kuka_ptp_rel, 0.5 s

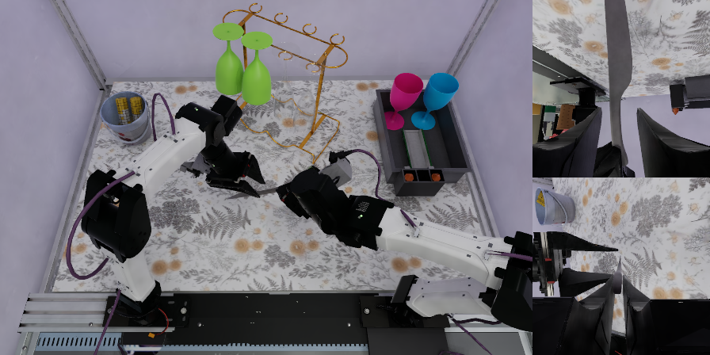R joints 60 69 51 -19 31 81, 232 -19 197, 79 33 -52, -22 -64 -74, 6. L joints -29 102 89 -72 25 -100, 258 46 155, -14 -40 -91, 94 -34 1, 35. Camera -173 11 945, 50 1 -86, 1 -100 -1

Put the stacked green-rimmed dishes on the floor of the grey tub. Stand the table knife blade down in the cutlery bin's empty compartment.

R: PTP_REL {A1 -4.22, A2 -2.78, A3 3.43, A4 -6.82, A5 -3.85, A6 -5.03}
R: GRIP(0.0)
L: PTP_REL {A1 2.48, A2 0.47, A3 7.78, A4 -8.22, A5 0.44, A6 2.72}
L: GRIP(34.7)
